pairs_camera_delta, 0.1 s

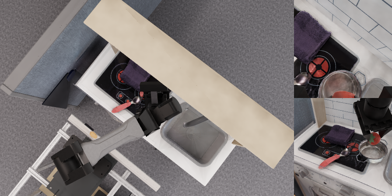R 47 32 1171, 14 -43 89, 99 -1 -16, 36. Camera 1251, -1 -8 -100

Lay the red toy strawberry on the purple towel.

position x=-35 y=-29 z=-7 rotation rx=+3.5 ry=+0.2 rz=+8.9 grip=-7
